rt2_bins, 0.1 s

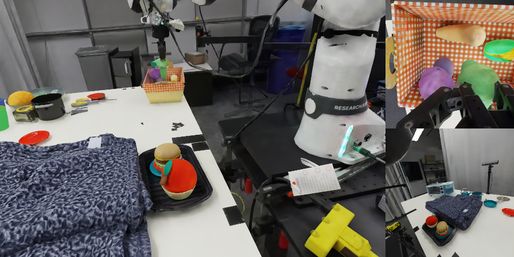R 325 -704 152, 2 -3 -100, 8 100 -3, 26. Camera 416 467 416, -16 -87 -46, -98 20 -5

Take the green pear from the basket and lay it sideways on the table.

0 128 128 135 128 128 128 255
